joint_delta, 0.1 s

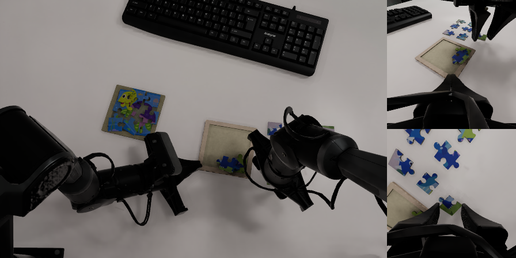R joints 37 99 -41 3 38 88, 196 -149 29, 1 0 -100, -82 -58 0, 40. L joints -41 122 -22 26 -61 -1, 219 4 15, 35 -77 -53, -91 -42 0, 0. Camera 7 -9 852, 33 2 -94, 3 -100 -1

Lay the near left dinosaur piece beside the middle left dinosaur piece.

R487519522517462482498 L499492497503526490500
